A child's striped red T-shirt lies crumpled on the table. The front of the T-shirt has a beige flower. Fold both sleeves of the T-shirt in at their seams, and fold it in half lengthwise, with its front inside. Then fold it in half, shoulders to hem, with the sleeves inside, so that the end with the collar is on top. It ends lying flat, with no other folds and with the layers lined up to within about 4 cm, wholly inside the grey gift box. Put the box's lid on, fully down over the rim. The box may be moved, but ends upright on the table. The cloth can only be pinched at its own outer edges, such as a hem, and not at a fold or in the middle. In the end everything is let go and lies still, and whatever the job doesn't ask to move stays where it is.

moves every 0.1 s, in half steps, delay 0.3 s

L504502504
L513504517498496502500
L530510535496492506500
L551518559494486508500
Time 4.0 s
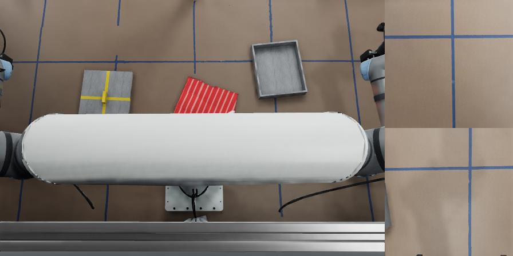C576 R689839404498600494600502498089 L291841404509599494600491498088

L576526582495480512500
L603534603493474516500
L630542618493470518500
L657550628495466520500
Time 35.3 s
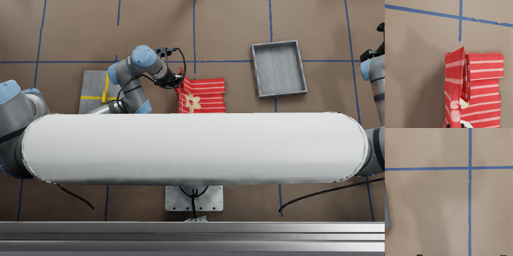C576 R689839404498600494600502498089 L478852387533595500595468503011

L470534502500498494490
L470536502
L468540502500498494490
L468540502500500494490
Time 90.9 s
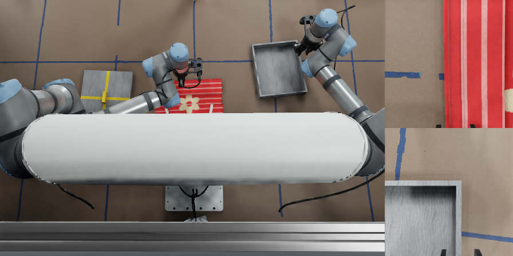C576 R630878439500600500599500510036 L483893410500600500503500400036

L498504504
L500506504
L500506504
L500506504
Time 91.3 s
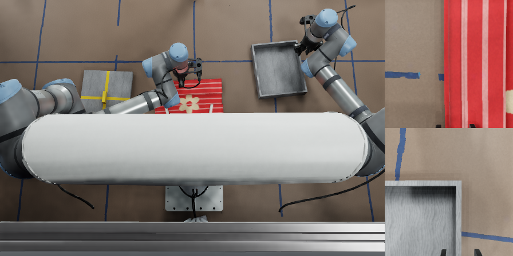C576 R630878439500600500599500510036 L483894410500600499504499400036

L500506502
L500506502
L500506502
L500506500
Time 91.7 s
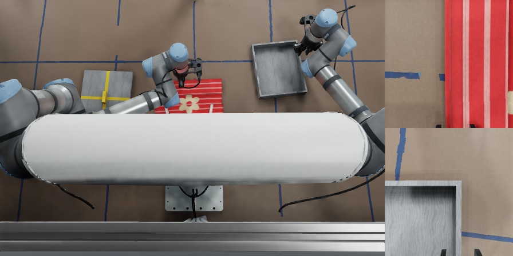C576 R630878439500600500599500510036 L483895410500600499504499400036

L500508500
L500508500
L500500500
L500500500
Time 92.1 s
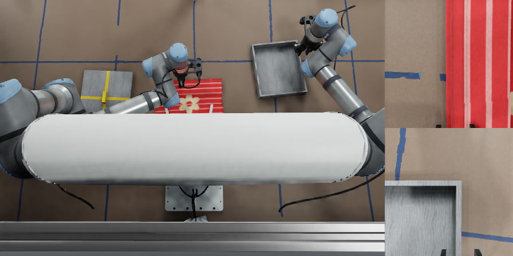C576 R630878439500600500599500510036 L483896410500600499504499400036

L498498500
L498496498
L498494498
L498492498
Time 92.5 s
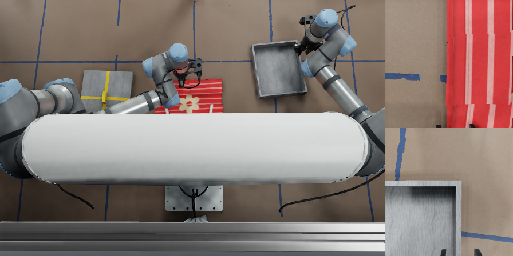C576 R630878439500600500599500510036 L483896410501600499504499400036

L498492500
L498490500
L498488500
L498488500500500500463
L496490502500500500463
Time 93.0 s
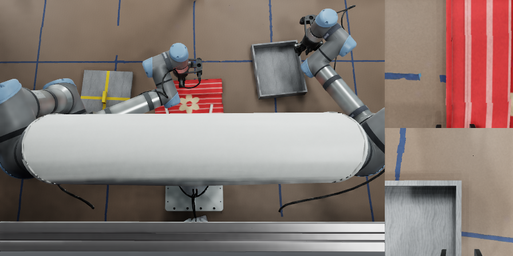C576 R630878439500600500599500510036 L483895410500600499504499400036

L496494502500500500463
L496496502
L496498502500500500477
L496498502500500500489
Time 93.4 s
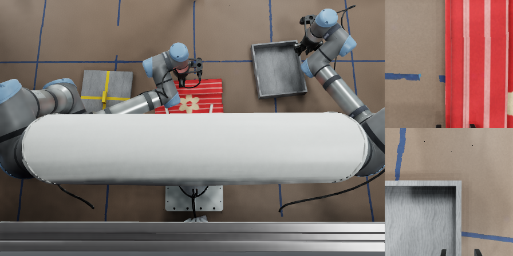C576 R630878439500600500599500510036 L483894410500600499504499400029

L496498502500500500489
L496498502500500500489
hold
hold
hold
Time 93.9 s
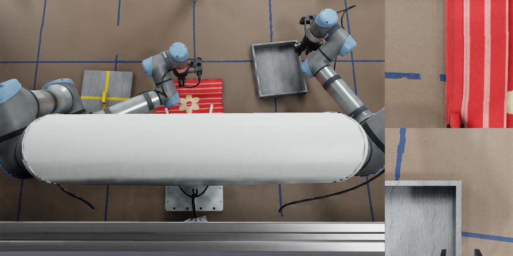C576 R630878439500600500599500510036 L483894410501600499504499400011

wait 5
L502484500
L502468500
L502424508
L501386516502500502490
L498368546
L500360576
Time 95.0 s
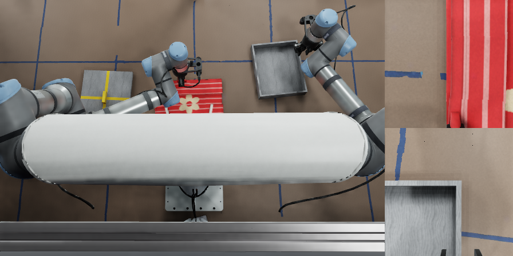C576 R630878439500600500599500510036 L483892410500600499504499400011

L500392580
L500428578
L499458566
L499482560
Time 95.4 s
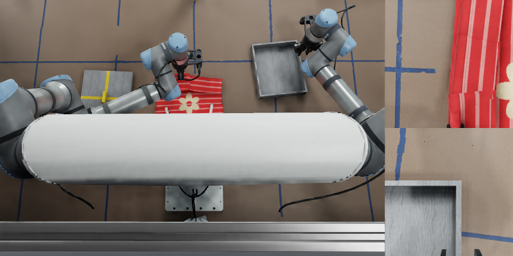C576 R630878439500600500599500510036 L483878415500600500504500400011

L499492554
L499496554
L501498552
L500508548
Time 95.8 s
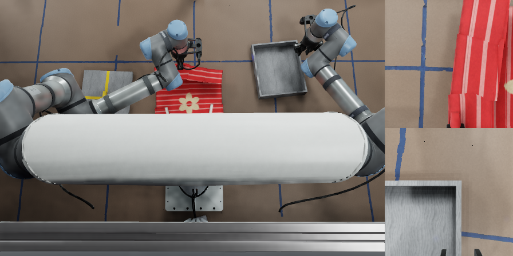C576 R630878439500600500599500510036 L482872423500600500504500400011

L500516544
L500522542
L500526540
L500528540
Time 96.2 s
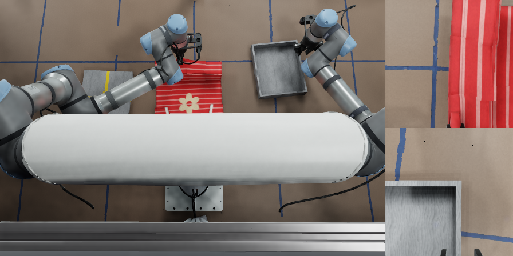C576 R630878439500600500599500510036 L482872429500600500504500400011

L500530540
L500530540
L500532540
L502524530
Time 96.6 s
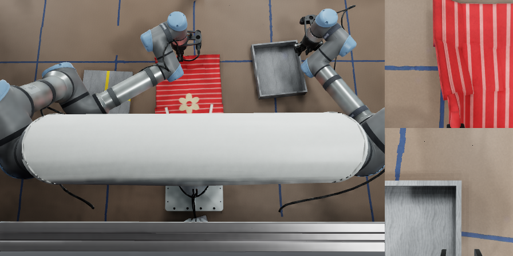C576 R630878439500600500599500510036 L482875434500600500504500400011

L501526528
L501528526
L501530524
L501532524
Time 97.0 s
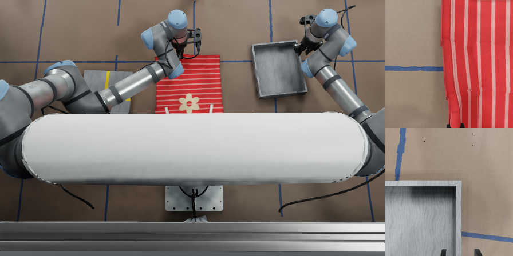C576 R630878439500600500599500510036 L482879439500600500504500400011

L501532522
L501530520
L501526520
L501524518
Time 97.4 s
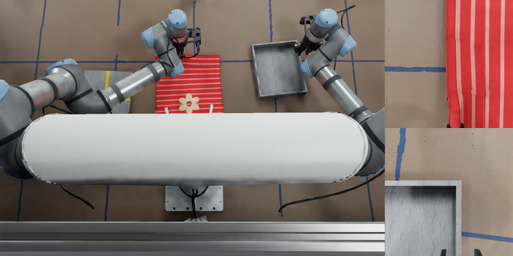C576 R630878439500600500599500510036 L482882441499600500504500400011

L501522516
L501518514
L503516514
L503514512
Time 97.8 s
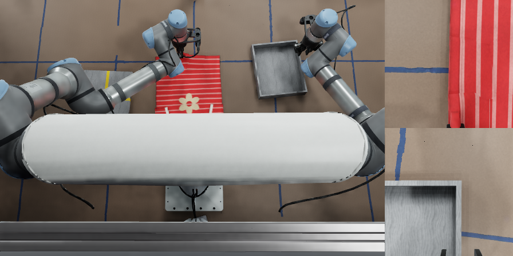C576 R630878439500600500599500510036 L482886443499600500504500400011

L503512510
L503510510
L502510508
L502510508
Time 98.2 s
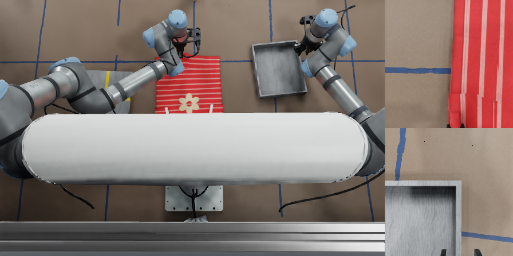C576 R630878439500600500599500510036 L481888445499600500504500400011

L502508508
L502508508
L502508506
L502506506
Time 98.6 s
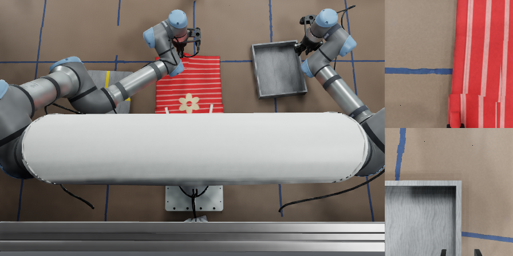C576 R630878439500600500599500510036 L481890446500600500504500400011

L502506506
L502506506
L502506506
L502506506
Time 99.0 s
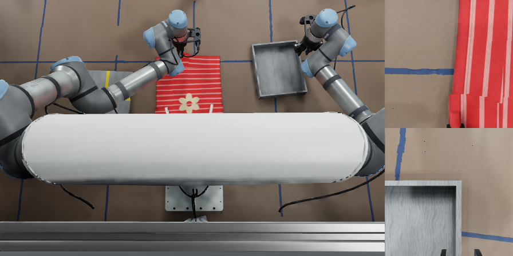C576 R630878439500600500599500510036 L481891446500600500504500400011

L502506506
L502506504
L502506504
L502506504
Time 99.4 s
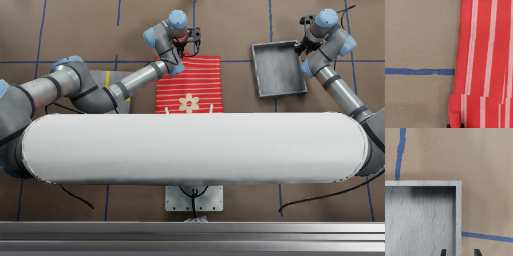C576 R630878439500600500599500510036 L481892447500600500504500400011

L502504504
L502502504
hold
hold
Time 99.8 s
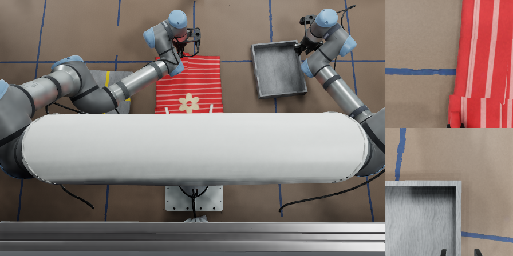C576 R630878439500600500599500510036 L481893447500600500504500400011

hold
hold
hold
hold
